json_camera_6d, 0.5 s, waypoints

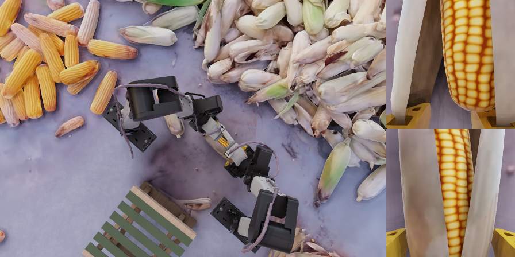R 169 113 1139, -29 -27 92, 73 -68 3, 68. L 68 -3 1163, 39 39 83, -68 73 -2, 31. Camera 1186, -1 -10 -99
{"right": {"position": [0.169, 0.113, 1.139], "rotation": [-0.617, -0.681, -0.394, 0.733, -0.680, 0.027], "gripper": 0.068}, "left": {"position": [0.068, -0.003, 1.163], "rotation": [0.618, 0.562, -0.550, -0.683, 0.731, -0.021], "gripper": 0.031}}

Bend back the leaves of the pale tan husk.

{"right": {"position": [0.167, 0.113, 1.139], "rotation": [-0.616, -0.680, -0.397, 0.732, -0.680, 0.029], "gripper": 0.089}, "left": {"position": [0.068, -0.003, 1.163], "rotation": [0.618, 0.561, -0.551, -0.682, 0.731, -0.020], "gripper": 0.032}}
